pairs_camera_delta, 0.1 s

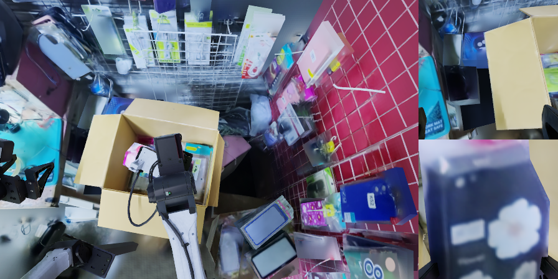R -107 77 668, -19 -6 98, 38 -92 2, 70. L -415 55 533, 13 -44 89, 98 20 -4, 90. Camera 963, 4 -38 -92

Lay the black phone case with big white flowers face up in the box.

R: position x=-2 y=+5 z=+39 rotation rx=-7.2 ry=-0.9 rz=-9.2 grip=-7 | L: position x=-1 y=+0 z=+2 rotation rx=-0.4 ry=-0.1 rz=-0.2 grip=+1
